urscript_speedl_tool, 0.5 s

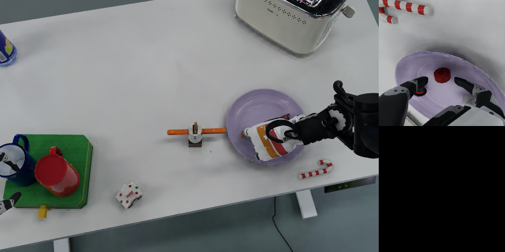R 206 917 318, 26 92 30, -88 35 -33, 40, tips -7 101 205, -9 163 210, -16 119 145, -37 124 145, -55 128 144. L -337 764 188, 62 78 6, 1 -8 100, 44, tips -16 112 185, -12 183 187, 1 134 131, 21 141 129, 39 150 128. Camera 948, 0 93 37, 100 0 0

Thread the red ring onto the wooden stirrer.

speedl(in_tool([0.000, 0.003, 0.023, 0.00, -0.01, -0.01]), a=5) # right
rq_move(170) # right
set_thumb([0.000, 0.000, 0.000]) # right
set_index([0.000, -0.002, -0.001]) # right
set_middle([0.000, 0.000, 0.000]) # right
set_ring([0.000, 0.000, 0.000]) # right
set_little([0.000, 0.000, 0.000]) # right
speedl(in_tool([0.000, 0.000, 0.000, 0.00, 0.00, 0.00]), a=5) # left
rq_move(120) # left
set_thumb([0.000, 0.000, 0.000]) # left
set_index([0.000, 0.000, 0.000]) # left
set_middle([0.000, 0.000, 0.000]) # left
set_ring([0.000, 0.000, 0.000]) # left
set_little([0.000, 0.000, 0.000]) # left
